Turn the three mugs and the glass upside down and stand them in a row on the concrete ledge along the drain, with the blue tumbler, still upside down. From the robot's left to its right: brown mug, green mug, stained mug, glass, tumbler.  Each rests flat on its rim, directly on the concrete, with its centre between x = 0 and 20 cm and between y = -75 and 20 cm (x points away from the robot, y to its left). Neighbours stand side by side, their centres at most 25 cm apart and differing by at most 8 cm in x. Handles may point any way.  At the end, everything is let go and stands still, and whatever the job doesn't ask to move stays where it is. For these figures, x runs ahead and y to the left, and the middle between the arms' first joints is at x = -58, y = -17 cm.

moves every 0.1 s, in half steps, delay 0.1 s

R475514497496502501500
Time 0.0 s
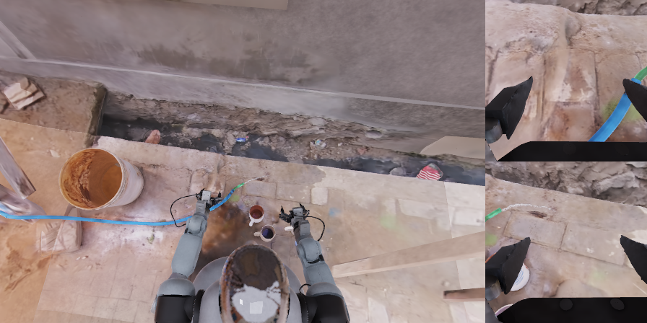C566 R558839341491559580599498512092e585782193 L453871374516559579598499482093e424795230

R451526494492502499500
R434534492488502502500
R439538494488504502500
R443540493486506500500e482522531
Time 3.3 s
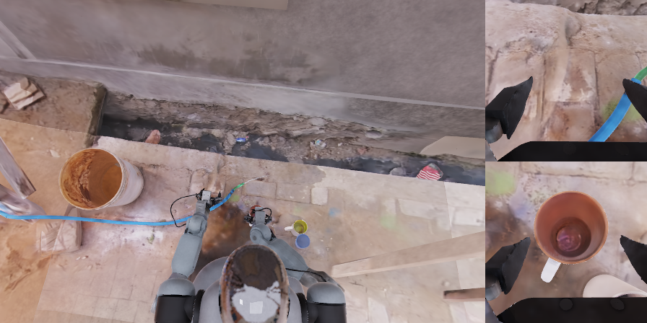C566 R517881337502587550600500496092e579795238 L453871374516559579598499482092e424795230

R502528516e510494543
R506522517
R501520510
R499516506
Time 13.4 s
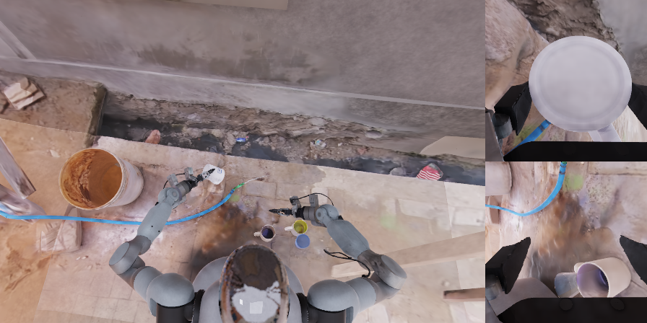C566 R538856335426564520567572519092e624760251 L453847393559550563565424499084e389768266

R548522484502478469500e519456536 L466498547507500525490
R550522482504476469500 L467500544506498528490
R550524482504476469500 L471498544506498528490
R550524482502478467500 L475498543507498525490
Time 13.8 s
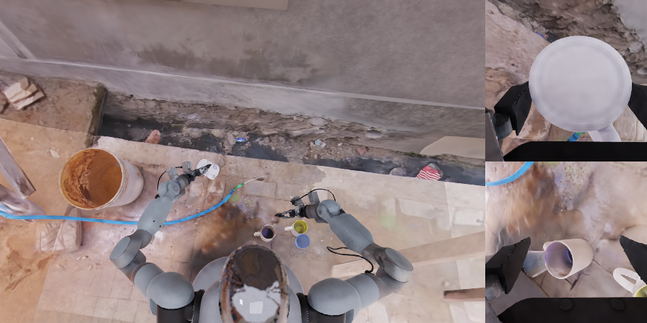C566 R548861331439579510577555534092e627752256 L445848401547559565579439497084e390766271

R548522484504478469500e508464531 L475500541507498525490
R546520484504476469500e509456537 L477502539505498526490
R552524481502476467500 L479502539505498526490
R548522482504478469500 L481502539505500526490
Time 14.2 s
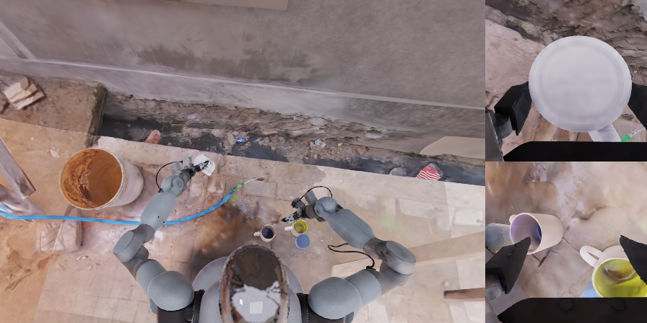C566 R558866328458591503580536548092e628746262 L440850409534565568590456496084e392766276

R546520482504476469500 L482504537505500526490
R542518481502476469500e491450560 L482504537505498526490
R541518487502476467500 L486506534505498526490
R538516485504476467500 L488506532507498525490
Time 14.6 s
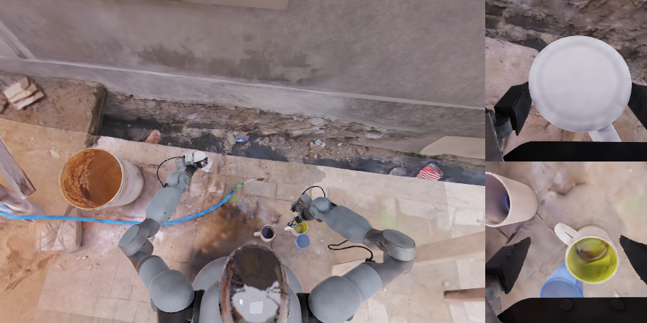C566 R567870324479598500577516562092e628738271 L437852415521568570597475495084e396766281

R536516485503482477500 L490510535507498521490
R534516484500488486500 L492514535504498516490
R535516488501494490500e491478523 L490512532502498512490
R529512492501494492500e489476528 L487510526501498510490
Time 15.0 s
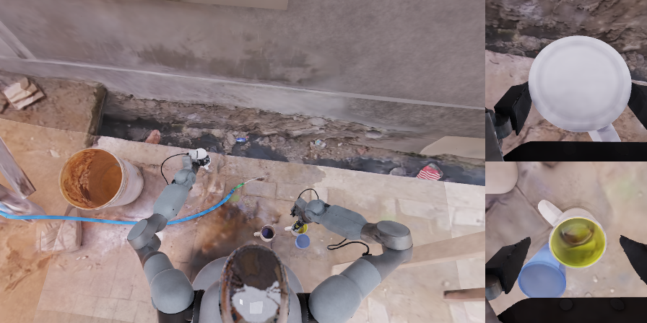C566 R573873321493600500571505570092e625733279 L436856421511568572599489495084e402767287

R528508494501494492500 L487506524503498508490
R522508497501496494500 L492504519503500506490
R518506498501498494500 L492502517503500506490
R516506498e485478528 L492502517
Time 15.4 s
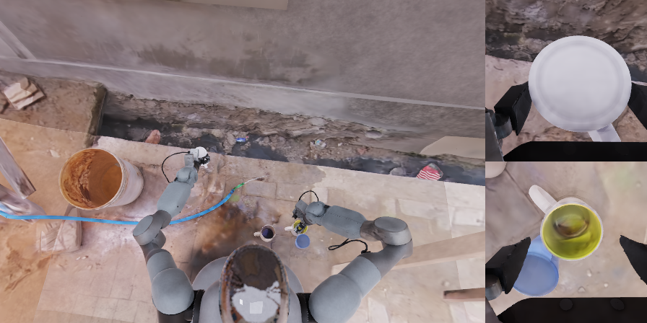C566 R577875320498600500568501573092e624730282 L435858425508568573600494495084e407767290

R516508496501498496500e482474535 L494502517501498506490
R522506499501494494500 L494502517501498506490
R514504498 L498498512
R506502501 L495496507
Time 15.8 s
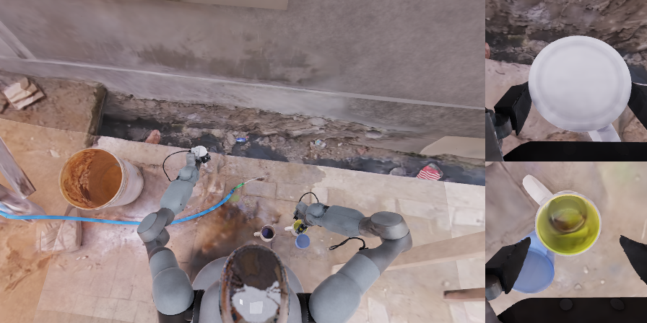C566 R580876319500600500567500574092e622727286 L435859427505568573600497496084e410767293

R505500505 L495494505
R505500505 L497492506
R504500503 L497494504
L498496502
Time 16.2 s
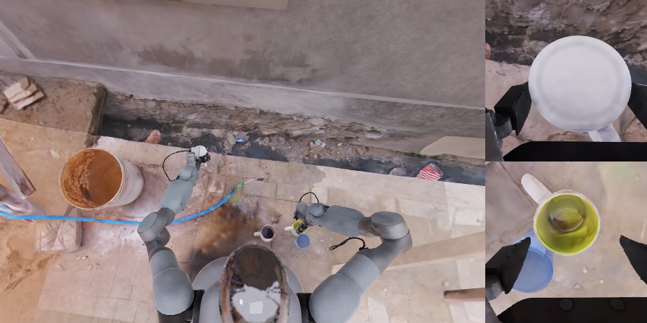C566 R580876319500600501567499574092e622727286 L434859427505568573600497496084e410767293

hold
hold
hold
R492518497 L500512500
R481536494 L500524500
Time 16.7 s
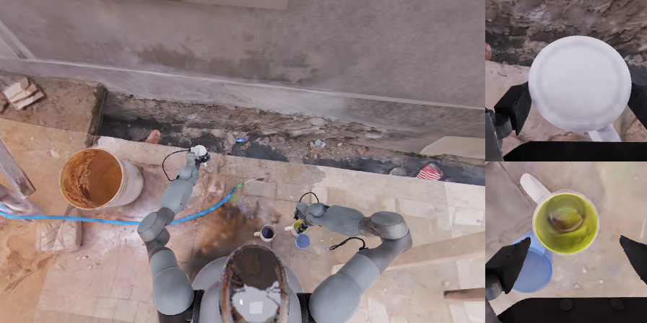C566 R580876319501600501567499574092e621727286 L434859428505568573600497496084e411767293

R483544490 L500532498
R494540497e468514532 L498530498
R502534500e466506535 L496526499
R506526501 L496520499
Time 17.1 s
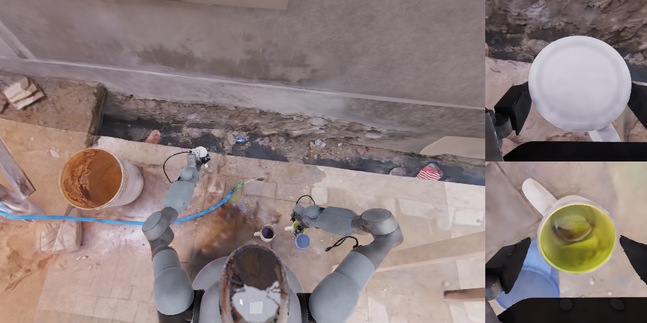C566 R577884318500600501567500574092e617732290 L434864428505568573600497496084e414768294

R506522499 L496516501
R501520496 L498512500
R499518496e480504519 L498510500
R498516496e477500523 L500510500
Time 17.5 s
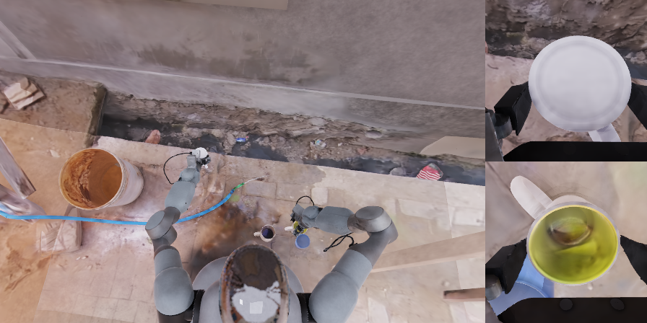C566 R578888319500600501567499574092e614733293 L434867428505568573600497496084e417769295

R502514500 L500510500
R504512499 L500510500
R502508498 L498506500500500500514
R499504494 L498506496500500500509
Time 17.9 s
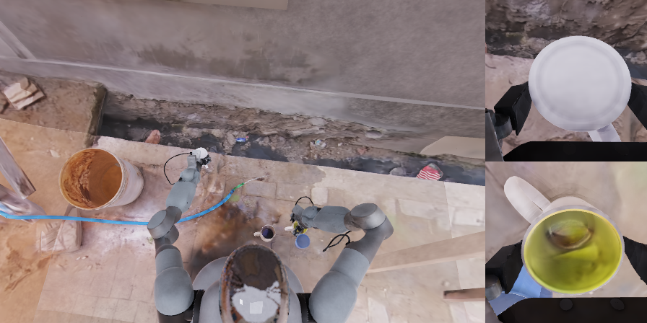C566 R578891319501600501567499574092e611734296 L434868428505567574600497496084e419769296

R498502496e489496511 L498506496500500502507
R498502496e489496511 L499508494
L499510492
L501510492
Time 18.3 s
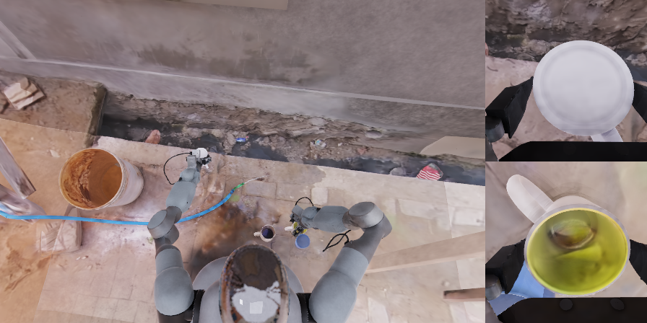C566 R578891319500600501567499574092e609733297 L434868429504567574600498496091e419769296

L501506496
L502504498
hold
hold
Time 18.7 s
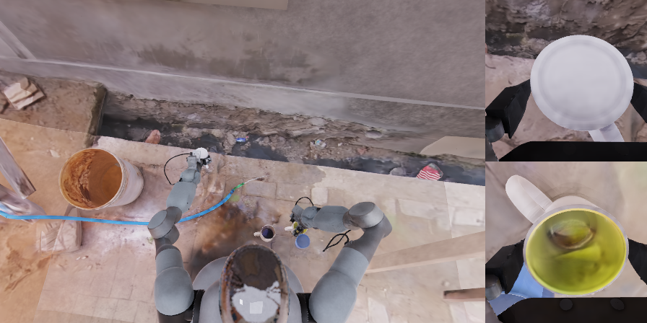C566 R578891319500600501567499574092e609733297 L434868428505567574600498496091e419769296

hold
hold
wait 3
R500500500500500500460 L502500500
R500500500500500500460 L506500499
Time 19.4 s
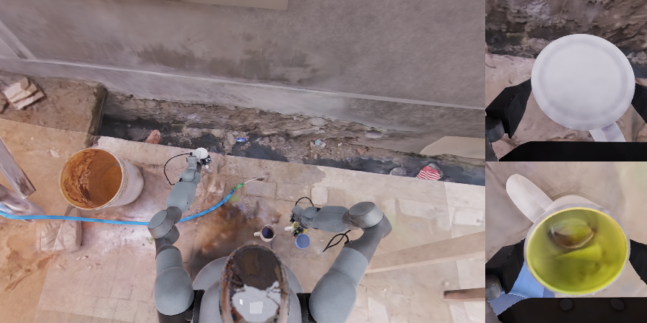C566 R578891318500600501567499574088e609733297 L434869428504567574600498496091e419769296

R500498500500500500460 L506498499
R500498500500500498460 L506498501
R500468500500502500460e505468505 L502472486
R496438499499502504460e518444500 L498448470
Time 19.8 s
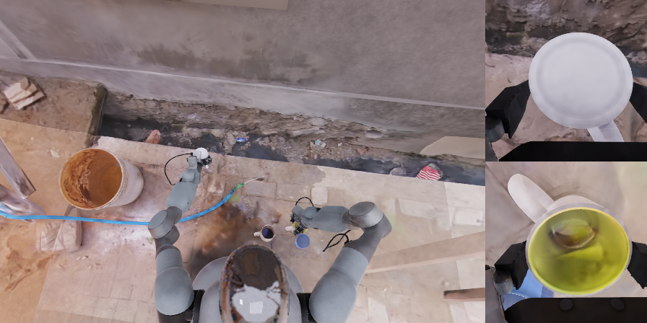C566 R578890318501600501567499574081e610732297 L434868427504568574600498497091e417769294

R487426506498508514490 L509426457501502496500
R475428507495514523490 L524418451501504494500
R459440513493518527490 L539436445498506484500
R446448523494520531490 L549456443497508476500
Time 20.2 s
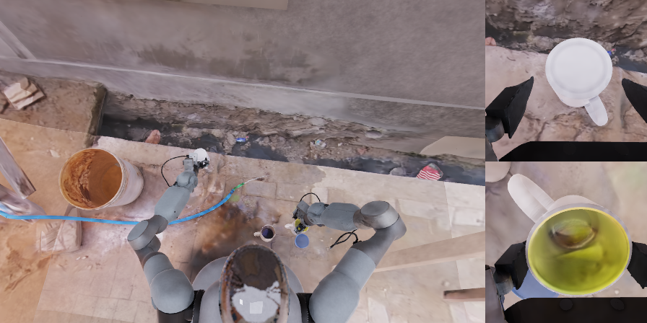C566 R575877319489599498572509569081e615722294 L433856417505569573600496497091e401767284

R462466519497512521490 L533476461498506484500
R466474520496512519490 L531484462496504482500
R446470521493518525490 L542482450493506473500
R460478519498512518490 L526486464496504482500
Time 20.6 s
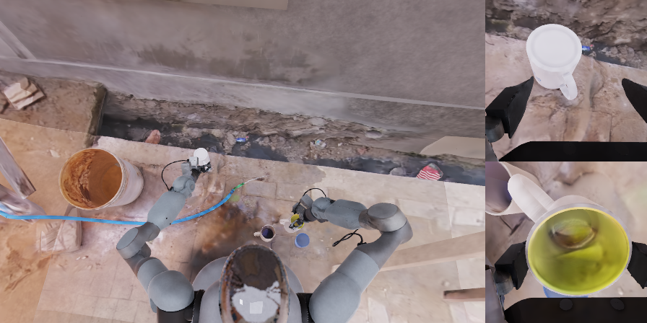C566 R565870322472596495576526560081e618720291 L440852407518570570598481494091e393766277

R460482519496512519490 L524486467496504482500e486506470
R444478517493518525490 L539484455493506473500e481504462
R458482519496512519490 L522490465495502480500
R458482519496512519490 L520488469496502482500
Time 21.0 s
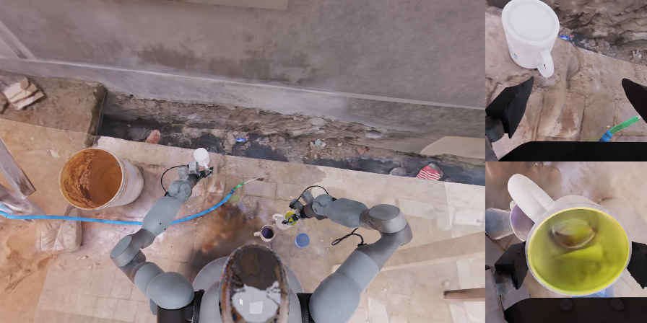C566 R555865325457590496577539551081e619722290 L446851398531569565594466492091e389766271

R446478521493518527490 L535484457495504474500
R458482517497512521490 L520488469496504482500
R460484519496512519490 L520490469496504482500
R442476521493518525490 L529482462495504474500
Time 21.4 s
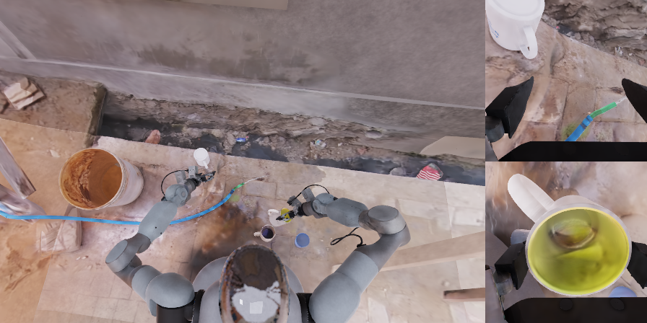C566 R547862329444583498575552542081e619724290 L451849391542567562588453492091e386765266

R454482516496512519490 L518492469496504482500
R456482518497512521490 L520490469495504480500
R442476521494518529490 L527486460493504473500
R458484515496512519490 L513494472494502485500
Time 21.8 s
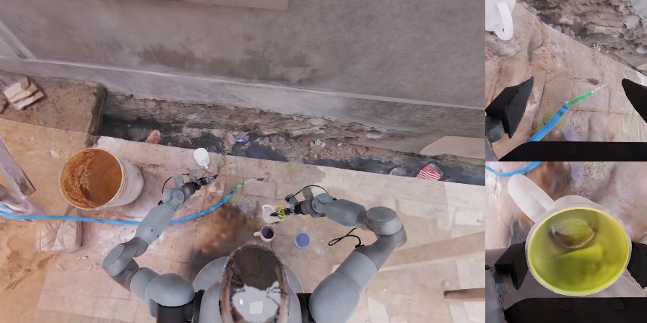C566 R537858332431573502569565531081e618728290 L457847384555561557578438491091e384765263

R462484515494512519490 L515492476496504482500
R446474523494518529490 L526484466493506473500
R438474522494520533490e494550485 L519494457490504471500e491490493
R442478519492520531490e494554483 L519492461490504471500e491492495
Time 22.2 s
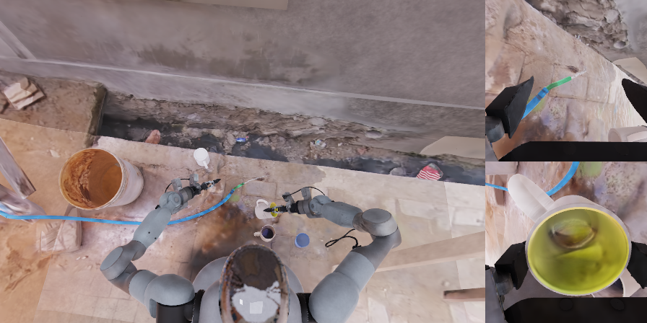C566 R527854336420560507560577521081e617735289 L462845376567553552566425493091e383765260

R444476521492520533490 L519496461491504473500
R446474523492520533490 L520494463492504471500
R450478518492520533490 L520496463490506471500
R454480516492520531490 L516498468490504471500
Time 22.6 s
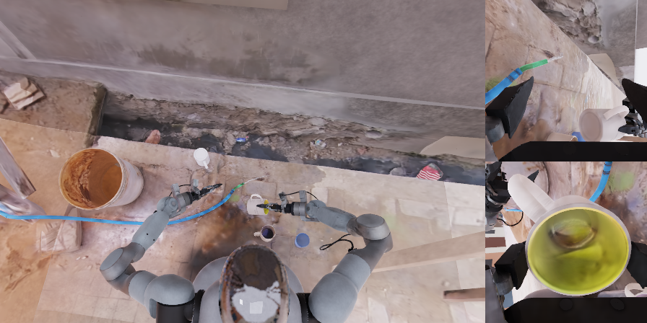C566 R516849340410540517542590509081e614745286 L467843368579541546548412496091e383765259

R456482516492520531490 L515496472490504471500e508502515
R458478517492520533490 L514500468490504471500e509502521
R462482515492520533490e477560475 L513498472490506471500
R464484515492522533490e474560473 L513500474490506471500
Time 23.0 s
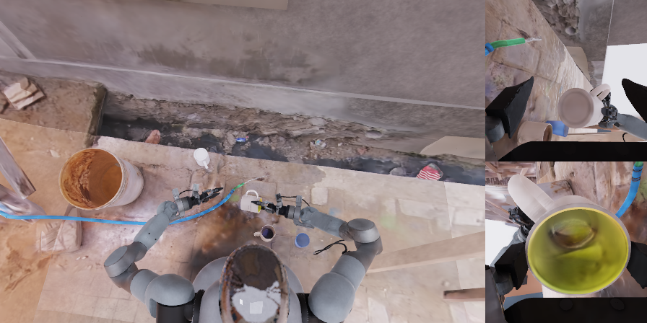C566 R507846343406521529521598498081e610755284 L471841361588524540526403501091e385766261

R464482517495518525490 L513500474493502479500
R463482513498510514490 L513500474495500489500e499496506
R470478514498506512490 L515496474497502490500e493488511
R473482511497504510490 L515492478499504492500
